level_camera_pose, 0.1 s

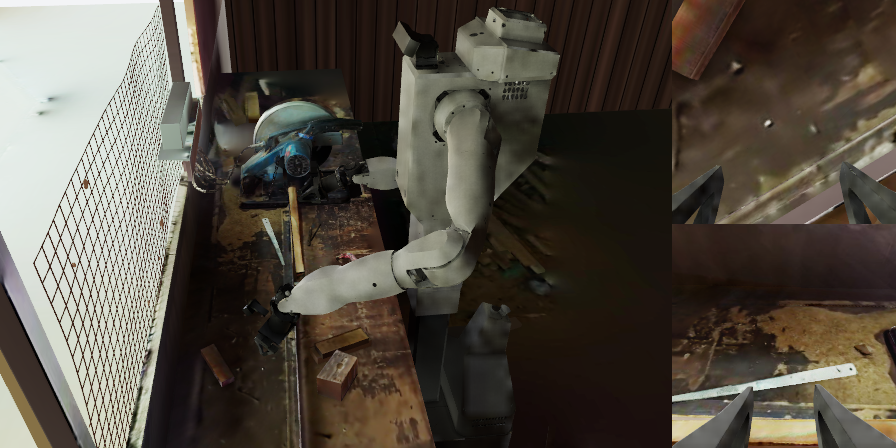R -125 1162 1878, -92 38 -10, -11 0 99, 37. L -182 1239 1224, -32 93 18, 45 -1 89, 72. Camera 1337, 0 56 83, 100 0 0
R469791720408538490489500599037 L454810556468593518545499589072

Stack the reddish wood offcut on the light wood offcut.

R469791720408538490489500599038 L444809554470593522556499583073
